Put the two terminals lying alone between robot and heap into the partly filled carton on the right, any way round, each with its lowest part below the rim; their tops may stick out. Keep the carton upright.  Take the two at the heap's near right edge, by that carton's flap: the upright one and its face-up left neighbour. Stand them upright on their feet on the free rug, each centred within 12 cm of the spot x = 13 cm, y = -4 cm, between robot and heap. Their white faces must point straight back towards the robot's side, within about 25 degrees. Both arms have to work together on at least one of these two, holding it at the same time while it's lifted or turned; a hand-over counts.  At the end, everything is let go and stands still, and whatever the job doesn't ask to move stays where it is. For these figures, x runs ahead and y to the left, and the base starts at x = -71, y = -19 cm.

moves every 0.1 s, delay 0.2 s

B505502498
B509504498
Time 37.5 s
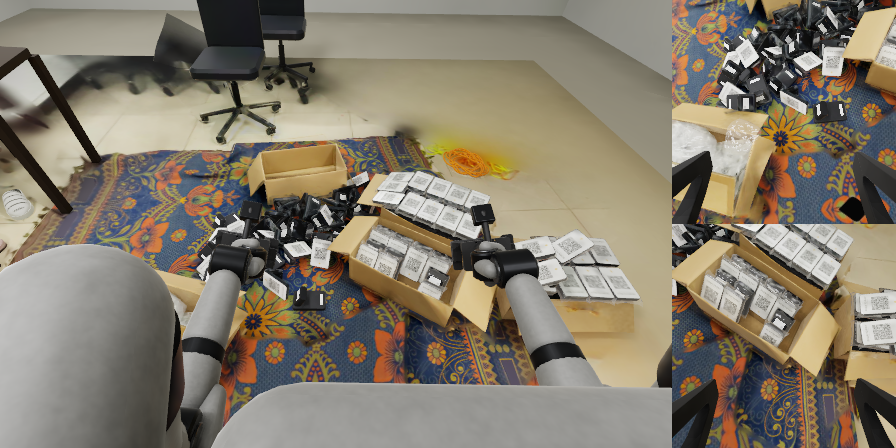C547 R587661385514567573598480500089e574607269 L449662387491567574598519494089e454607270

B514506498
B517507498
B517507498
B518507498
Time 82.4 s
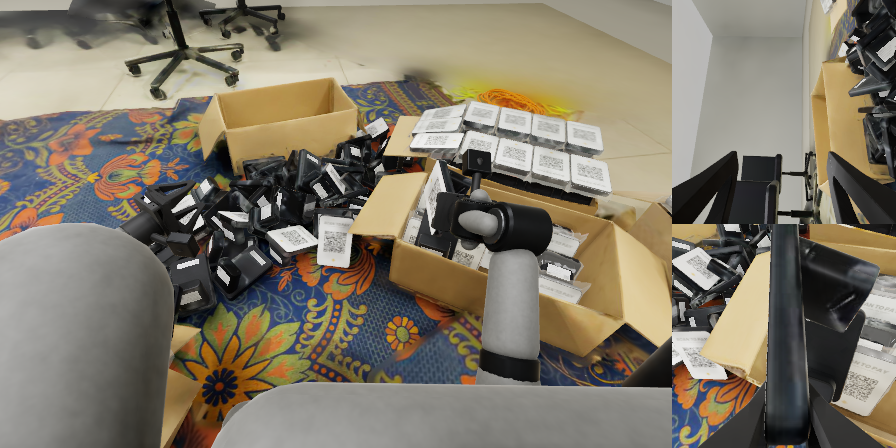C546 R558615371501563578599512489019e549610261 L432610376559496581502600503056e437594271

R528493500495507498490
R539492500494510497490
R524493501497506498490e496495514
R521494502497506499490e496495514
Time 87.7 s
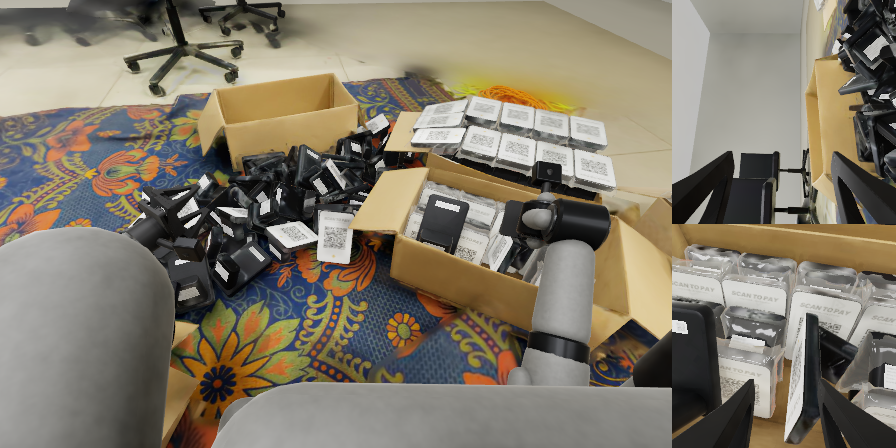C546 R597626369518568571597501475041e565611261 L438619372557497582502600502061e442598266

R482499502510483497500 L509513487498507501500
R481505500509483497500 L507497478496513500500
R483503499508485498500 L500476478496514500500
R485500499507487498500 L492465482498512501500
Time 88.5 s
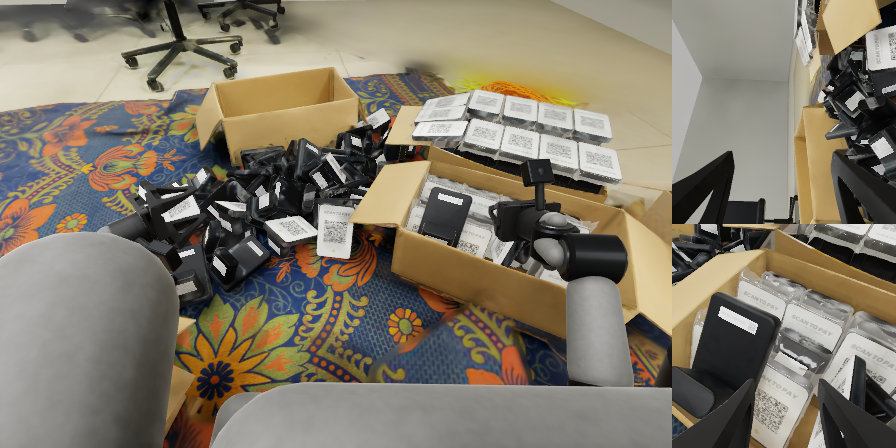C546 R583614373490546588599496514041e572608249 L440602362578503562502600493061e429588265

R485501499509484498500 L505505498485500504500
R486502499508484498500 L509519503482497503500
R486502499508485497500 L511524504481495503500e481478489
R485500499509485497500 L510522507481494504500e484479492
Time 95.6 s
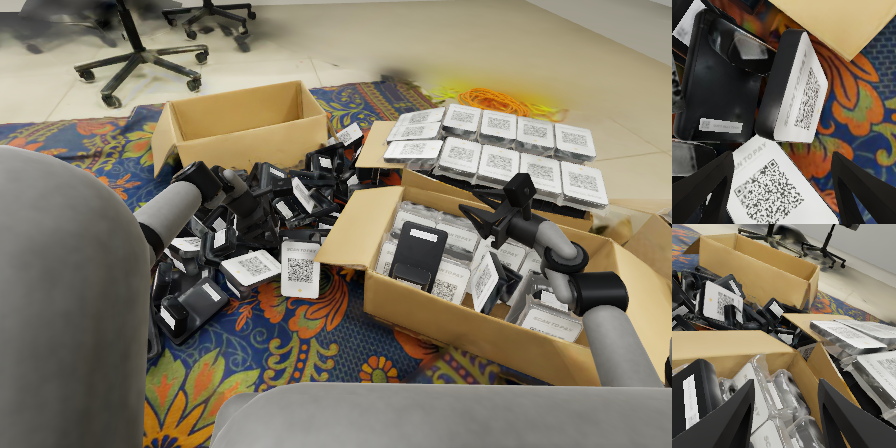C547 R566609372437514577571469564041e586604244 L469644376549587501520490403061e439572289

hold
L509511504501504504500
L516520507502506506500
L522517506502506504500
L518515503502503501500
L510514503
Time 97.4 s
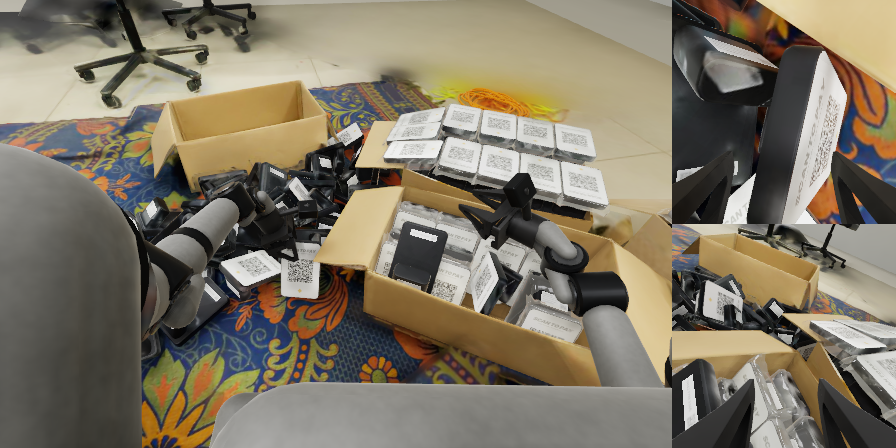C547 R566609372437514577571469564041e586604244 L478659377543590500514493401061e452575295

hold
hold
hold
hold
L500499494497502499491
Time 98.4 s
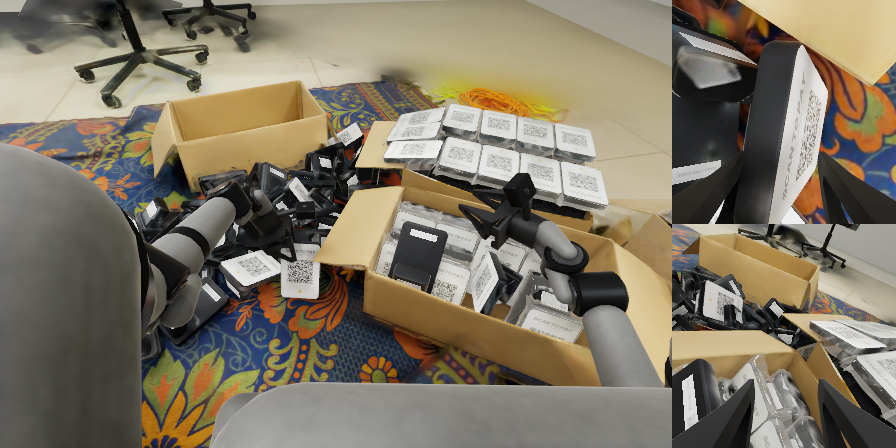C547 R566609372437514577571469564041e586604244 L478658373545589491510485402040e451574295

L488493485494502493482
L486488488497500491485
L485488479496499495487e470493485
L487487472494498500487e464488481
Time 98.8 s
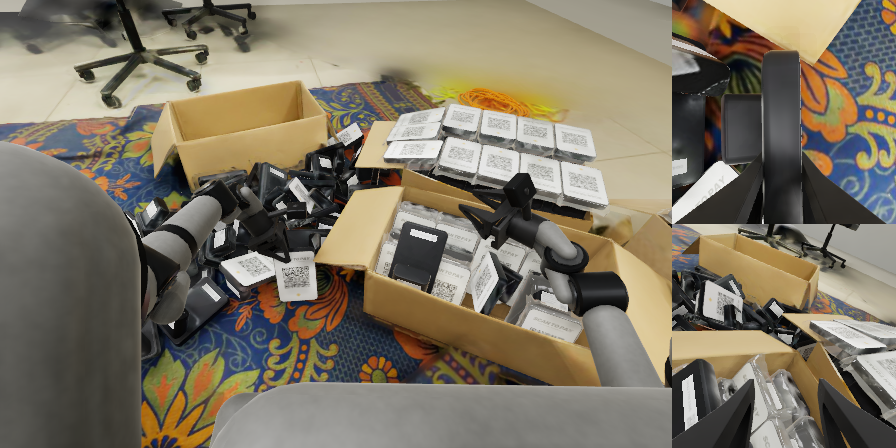C547 R566609372437514577571469564041e586604244 L475655367552583481504475403019e447573294

L485487469494498503492
L483486471495497503492
L486494480496497502492
L487498477495498501490
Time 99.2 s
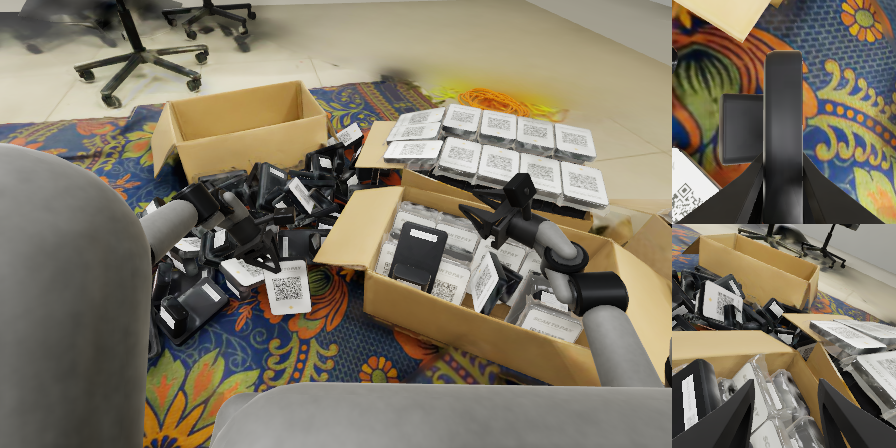C547 R566609372437514577571469564041e586604244 L470650356553581476506468405019e435570286

L489497469494498501490
L489497472495499502490
L485499474496498502490e484483488
L486499469495497501490e483482486
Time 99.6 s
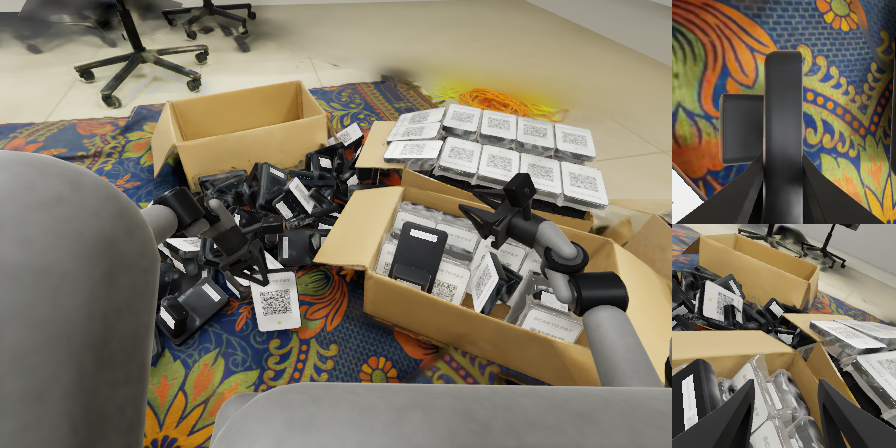C547 R566609372437514577571469564041e586604244 L465649344552581472510461408019e426565279

L487499471495498501490
L485503472496498502490
L487505471496498502490
L491506475495499501490
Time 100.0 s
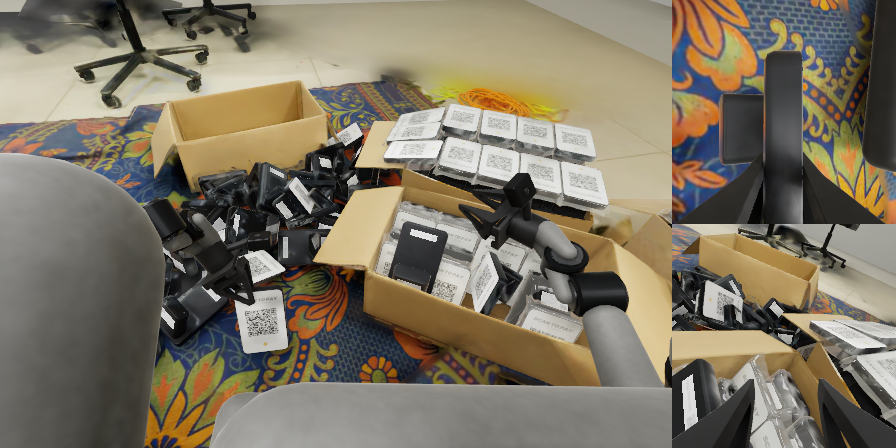C547 R566609372437514577571469564041e586604244 L460649334551581470513458410019e420560274

L493508478496499500490
L495507482
L495506483498499500490
L497505485
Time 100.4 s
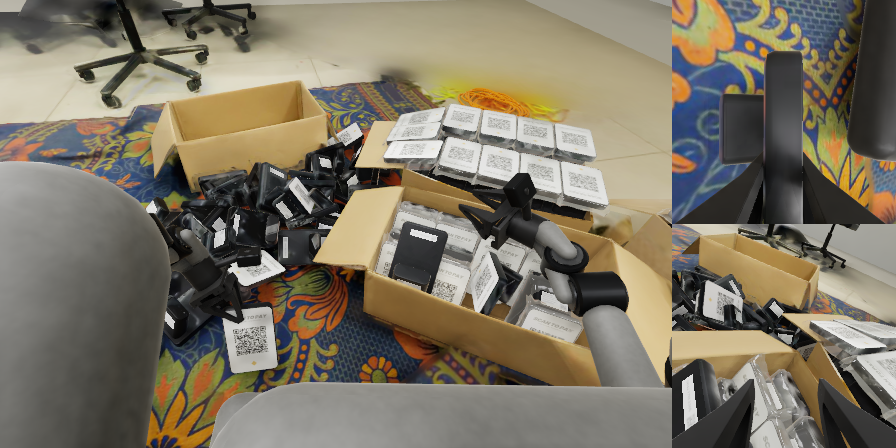C547 R566609372437514577571469564041e586604244 L456652326550580468515455412019e418558270

L501505490
L502506494
L503507495
L502507494
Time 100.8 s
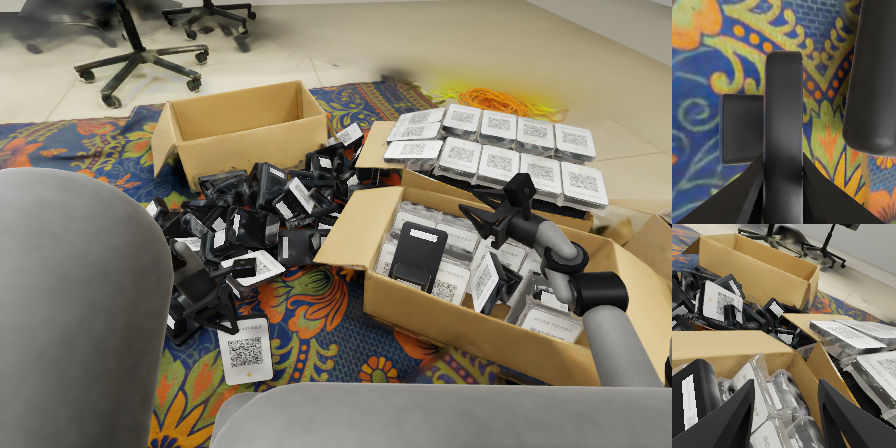C547 R566609372437514577571469564041e586604244 L455654323550580467516454413019e417558269

L502507495
L502508495
L502506496
L502502497
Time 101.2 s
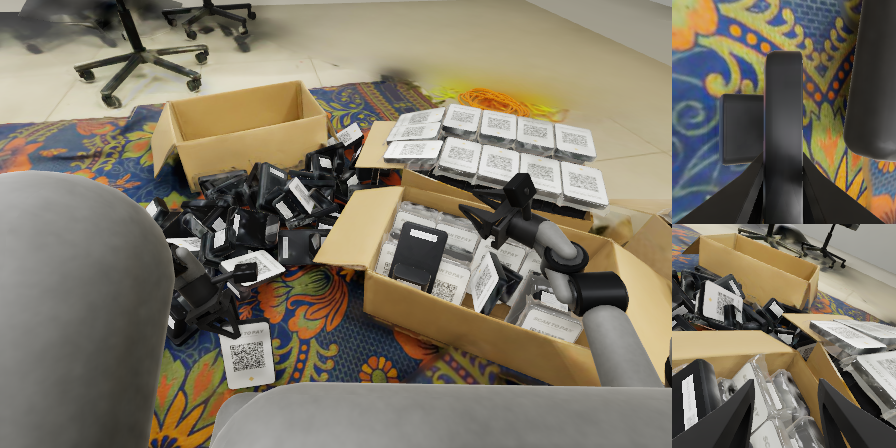C547 R566609372437514577571469564041e586604244 L455656321551580467516454413019e417559268

hold
hold
hold
hold
hold
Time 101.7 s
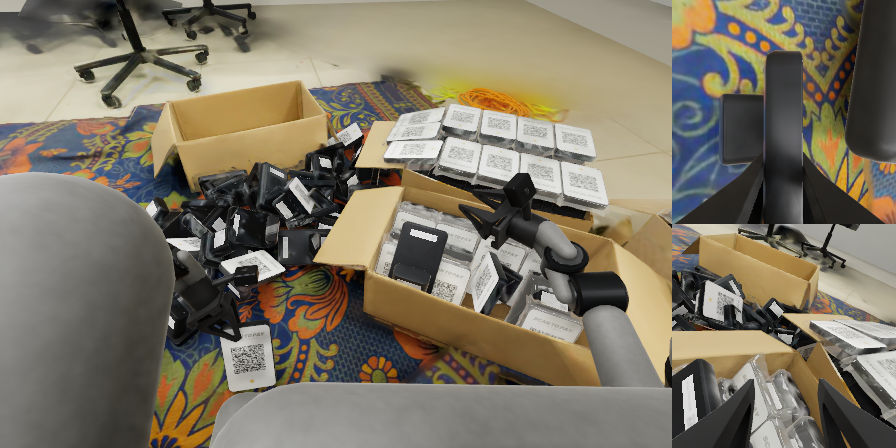C547 R566609372437514577571469564041e586604244 L456657321551579467516453413019e417559268

hold
hold
hold
hold
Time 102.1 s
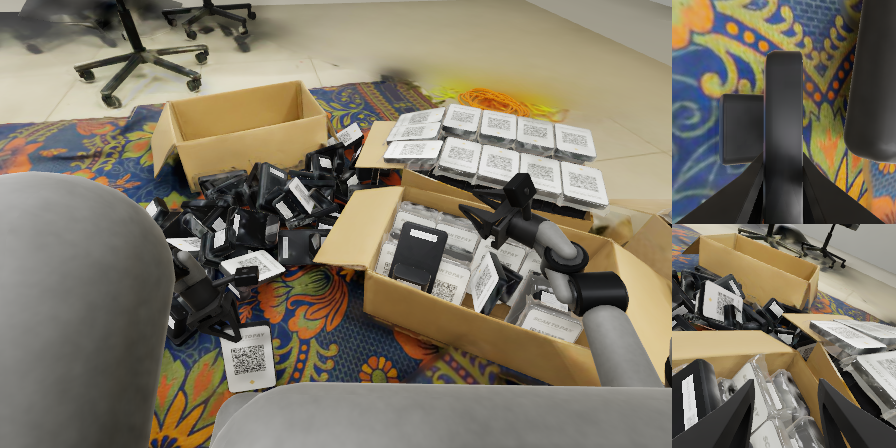C547 R566609372437514577571469564041e586604244 L456657320551579467516453413019e417559268

hold
L500501500499500500540
L500501500499500500540
L500501500500500500536
L500503499500500500516
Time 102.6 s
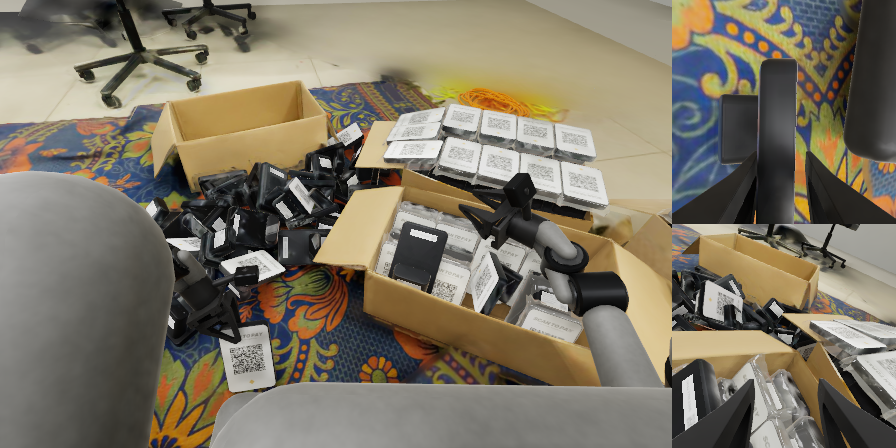C547 R566609372437514577571469564041e586604244 L456656321551579466516453413038e417559268

L500502499499500500505
hold
hold
L499502500
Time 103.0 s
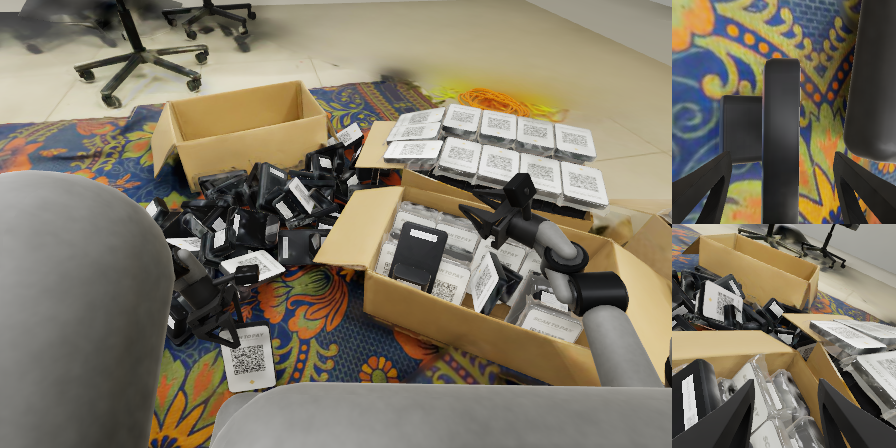C547 R566609372437514577571469564041e586604244 L456656321551579466515453413064e417559269

L491488505
L483475511
L479472517501495500500
L482473520503491499500
L486480514501488498500
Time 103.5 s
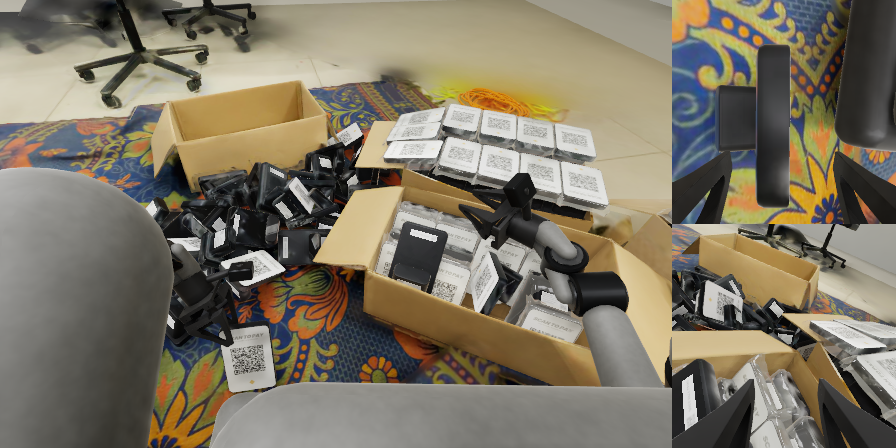C547 R566609372437514577571469564041e586604244 L452652322551579465516451414064e416557269

L486485512500487498500
L488487514501485497500
L489490514502482497500
L488493512501480497500
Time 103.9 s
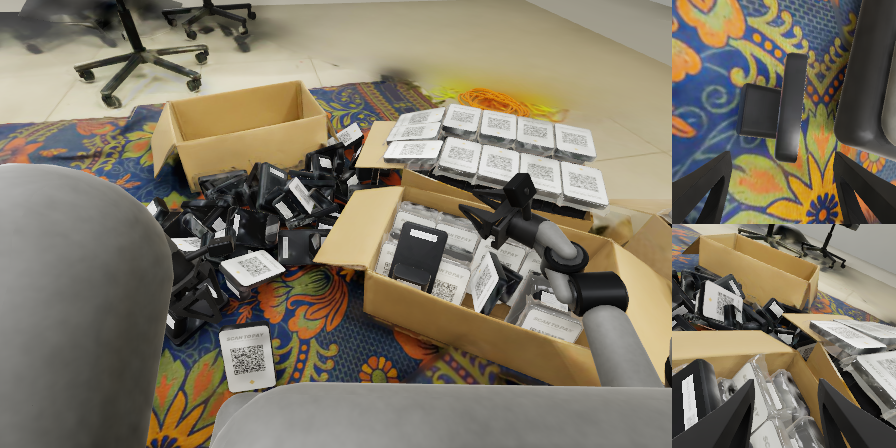C547 R566609372437514577571469564041e586604244 L448643329560577477529452417064e414551267

L489494510500481496500
L489493512501481496500
L488493513501480497500
L488493512501481497500
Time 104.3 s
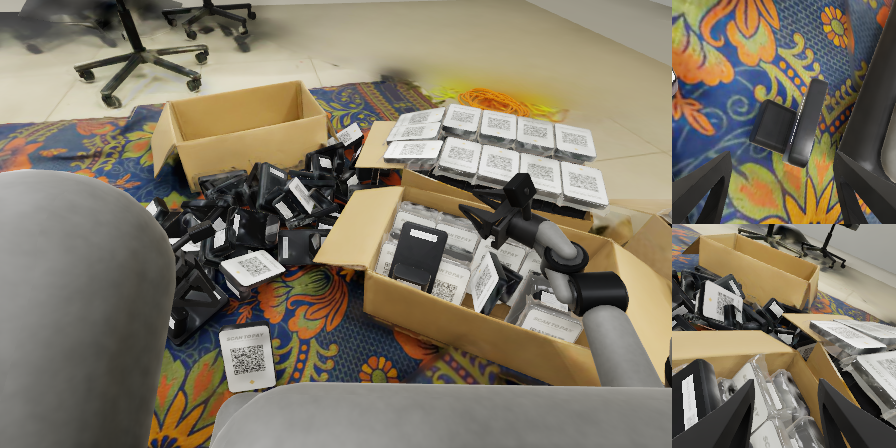C547 R566609372437514577571469564041e586604244 L444640334568573495547451427064e413549265

L489493511501481497500
L489492512501481497500
L489492512500481497500
L491491513501482496500
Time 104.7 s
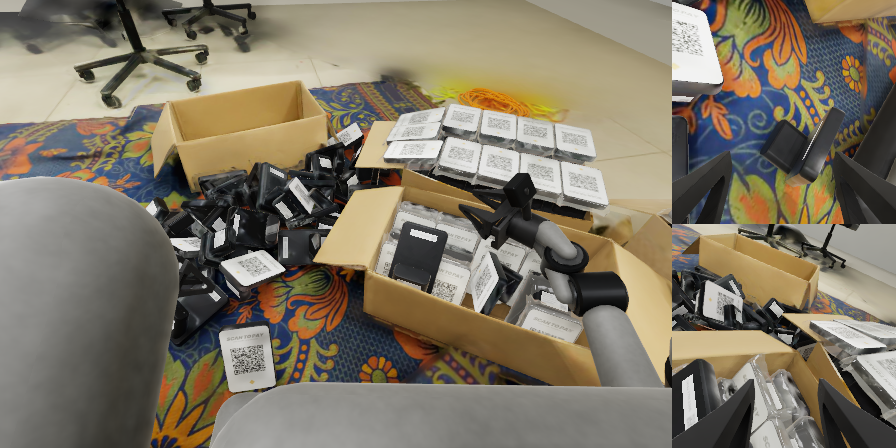C547 R566609372437514577571469564041e586604244 L440637339570570513562450440064e411547263

L491492512501482496500
L490492512501481497500
L491492511501481497500
L492493510501482496500
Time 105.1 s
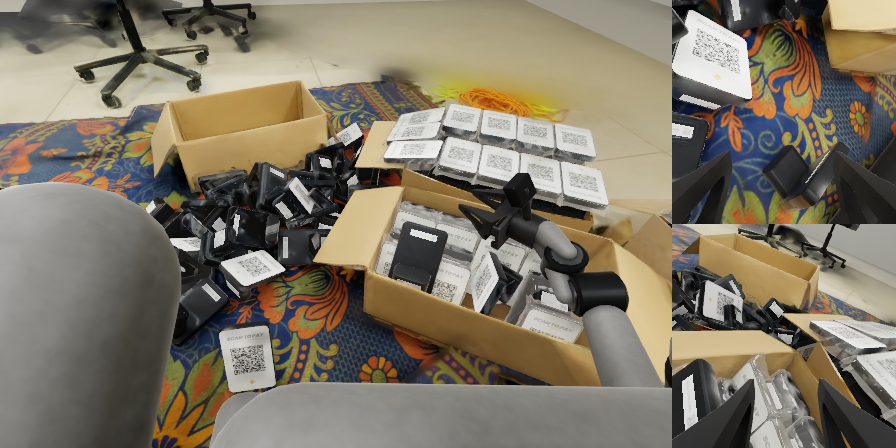C547 R566609372437514577571469564041e586604244 L436633345566566535574446460064e410544261

L491496508500482496500
L491495509500481496500
L491494510500481496500
L491494510500482496500
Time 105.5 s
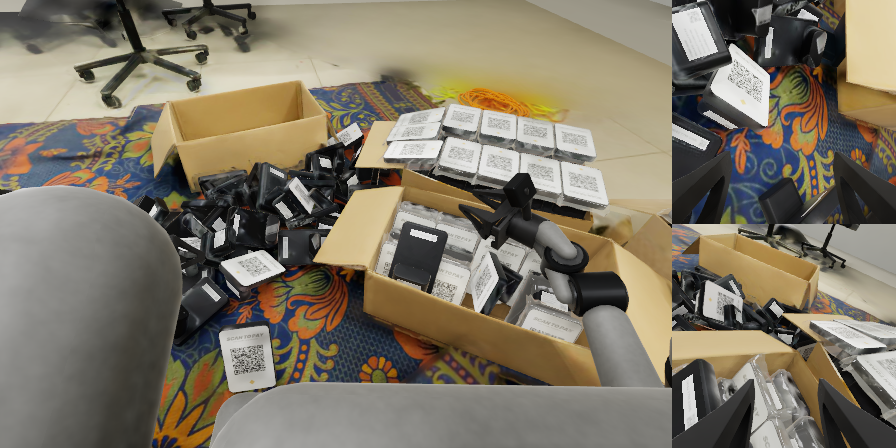C547 R566609372437514577571469564041e586604244 L432630350560562551579443477064e410541259

L491494509500482496500
L494496509500482497500
L497498509500481497500
L503503508501481497500
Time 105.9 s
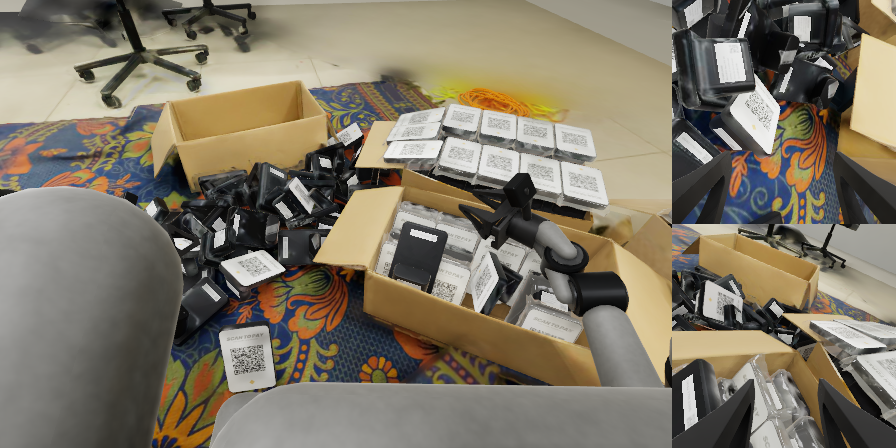C547 R566609372437514577571469564041e586604244 L429628354547559566579439498064e410539258

L507507506501482497500
L513513504500482497500
L520518503499481497500
L527523502499481496500
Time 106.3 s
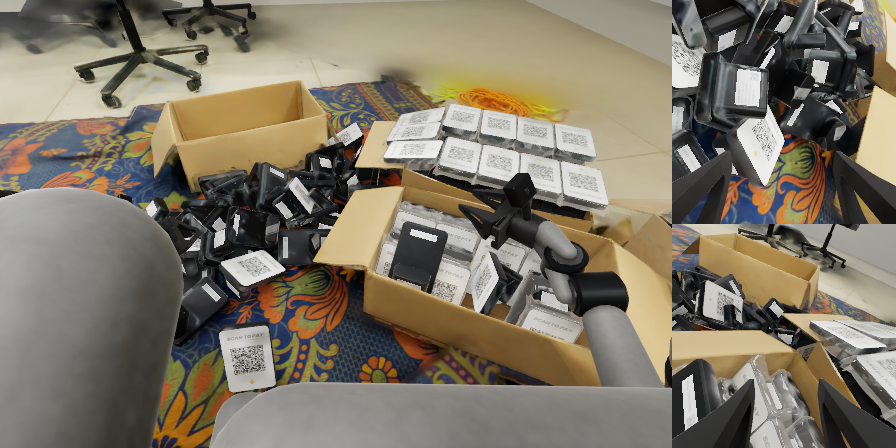C547 R566609372437514577571469564041e586604244 L429628359529556578576437517064e410541258

L530525502500482496500
L531528501499482497500
L532528501499482497500
L533526502500482497500
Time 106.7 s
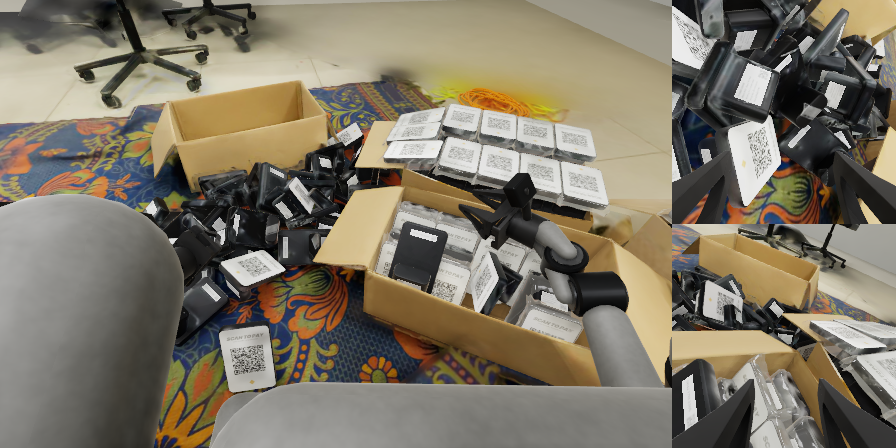C547 R566609372437514577571469564041e586604244 L437636360508555583566435537064e412553260

L532526502500482497500
L531528501500482498500
L531527501500482498500
L529521507501482497500
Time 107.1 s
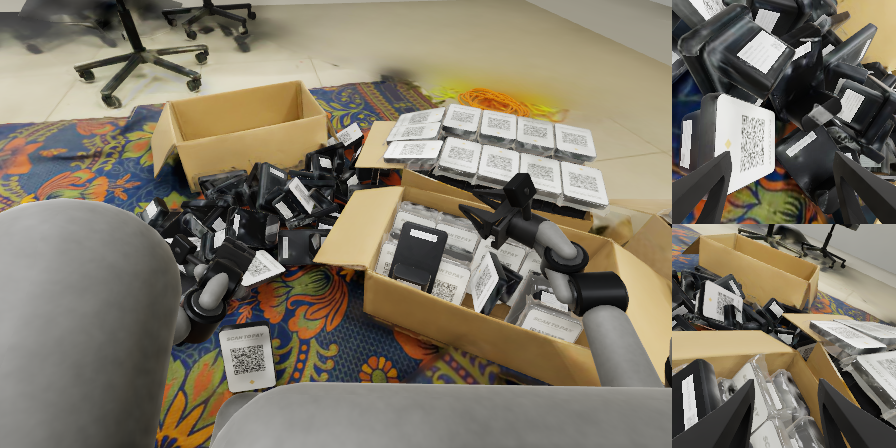C547 R566609372437514577571469564041e586604244 L449648360484554582551433554064e423572266

L523513514503482498500
L516510507501489498500e526511519
L516516500499491498500
L509516501500489499500
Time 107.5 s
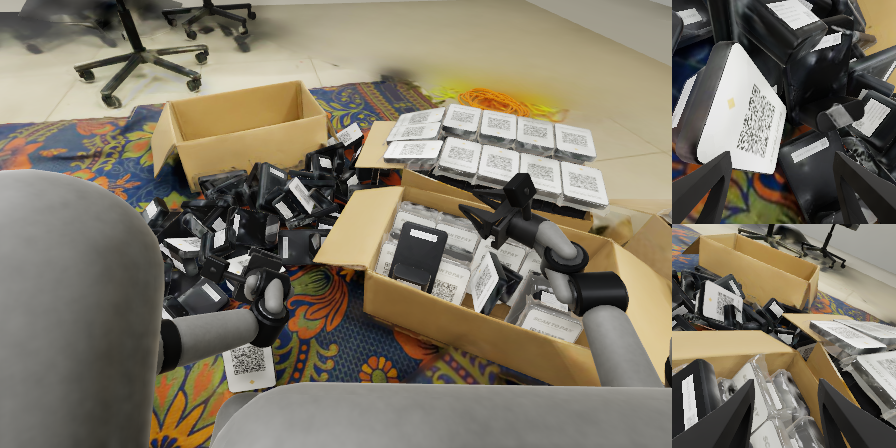C547 R566609372437514577571469564041e586604244 L457655362468553578537431562064e436579276

L511516502500488498500
L511512499499493498500
L504512498499494498500
L498511498499493499500
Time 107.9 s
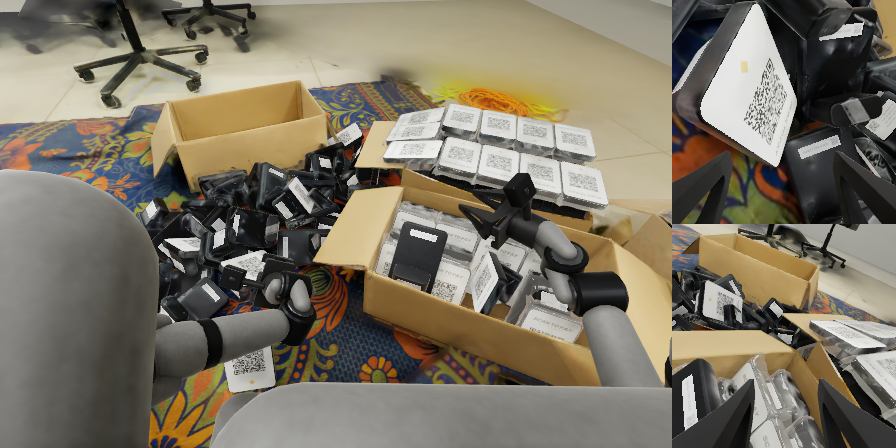C547 R566609372437514577571469564041e586604244 L462661363458554574528431566064e446585279

L497512498499492499500
L502510499500494499500
L501509499500494499500
L501510498499494499500
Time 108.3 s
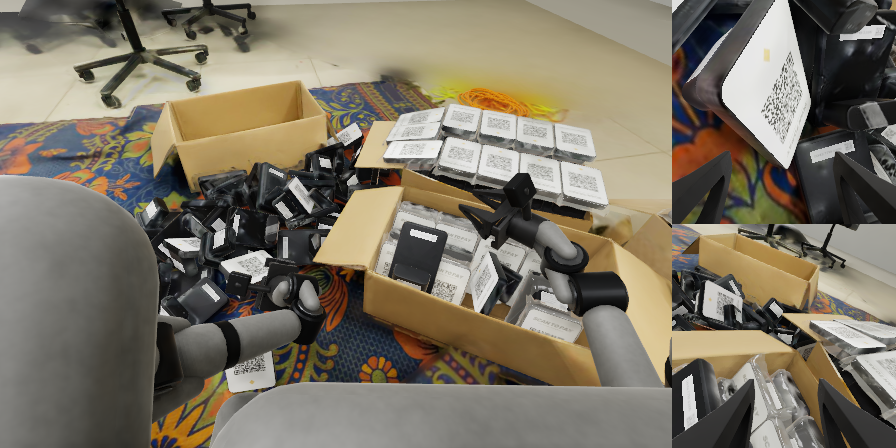C547 R566609372437514577571469564041e586604244 L461664363452554569522431569064e451588280

L501510498499494499500
L501506499500496499500
L500504499
L498503499
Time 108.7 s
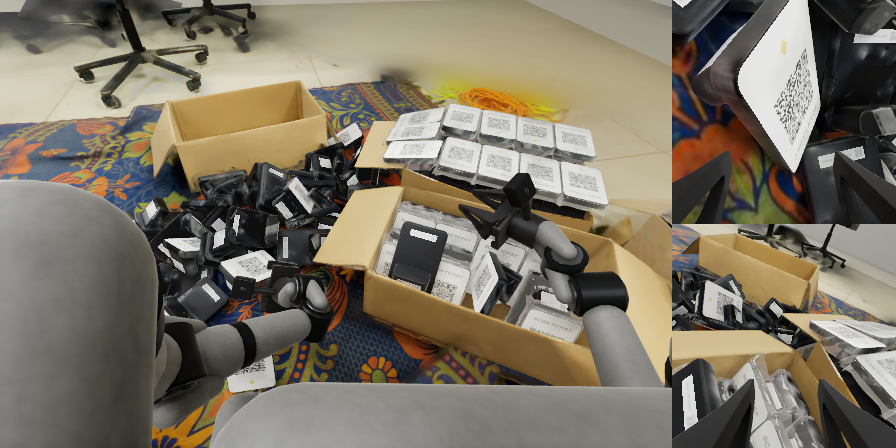C547 R566609372437514577571469564041e586604244 L461667363448554566518431570064e455590281

L498502499
L499502499
L499502499
hold
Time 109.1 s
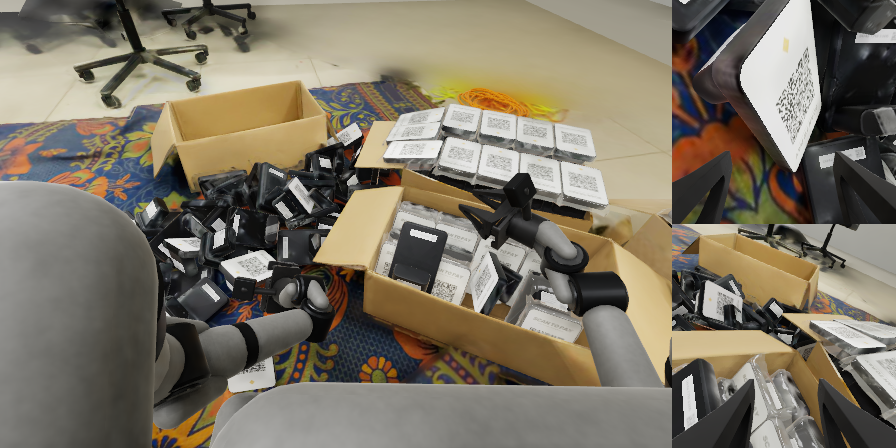C547 R566609372437514577571469564041e586604244 L461667362448554566517431570064e456590281

hold
hold
L495509506
L491516512
L493515509
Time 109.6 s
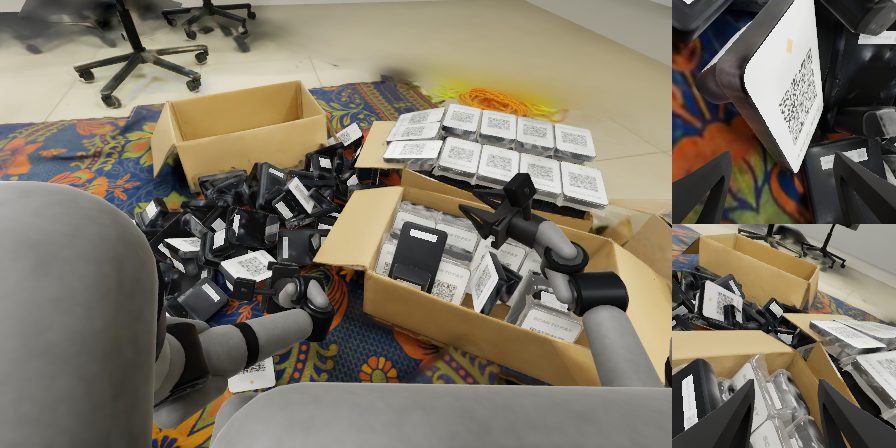C547 R566609372437514577571469564041e586604244 L460668363447554566516431570064e457590281

L498511508
L497510509
L495507509
L497505507
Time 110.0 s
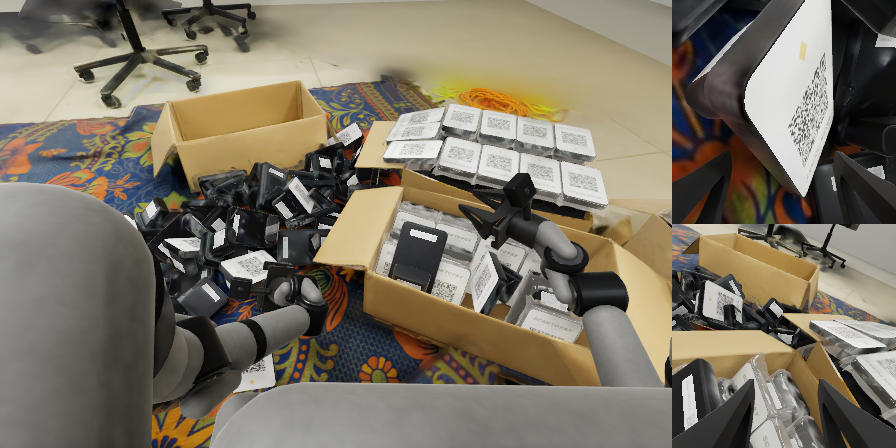C547 R566609372437514577571469564041e586604244 L457673367447554565516431571064e461591283

L499503509e507503502
L498502509e507503502
L498504506
L499506504
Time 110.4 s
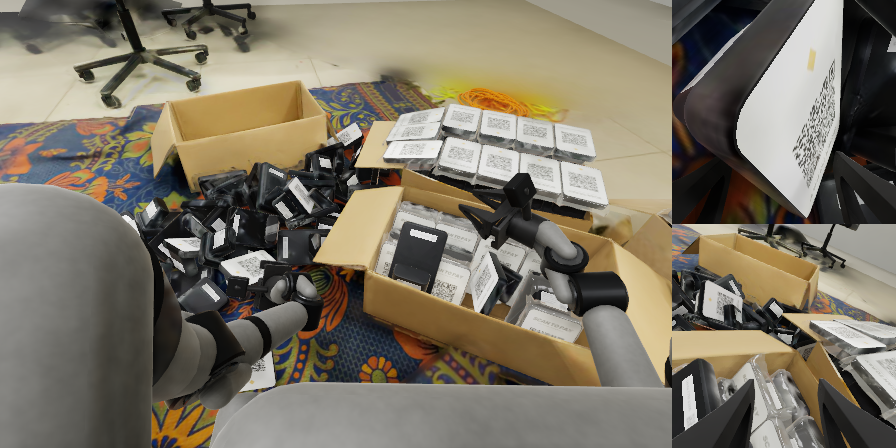C547 R566609372437514577571469564041e586604244 L454675369447554565515431570064e464591284

L499502506
L501500506
L502498506
L502497505
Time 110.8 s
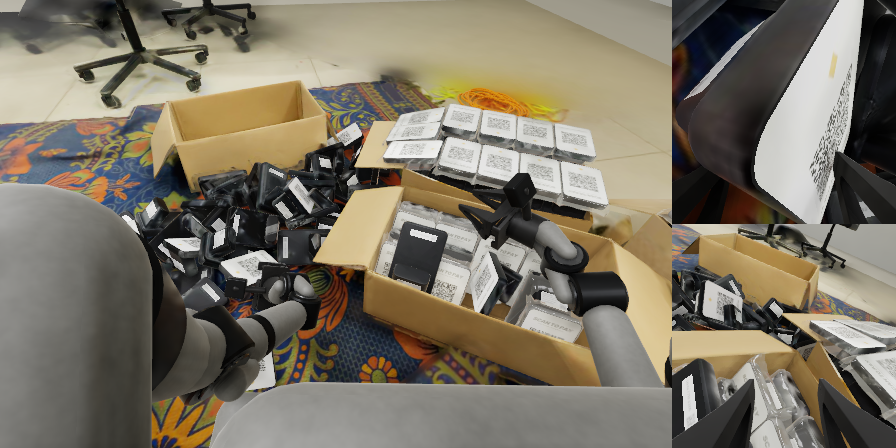C547 R566609372437514577571469564041e586604244 L453678370447555564515432571064e467591286

L501497504
L501498504
L501498503
L501498503
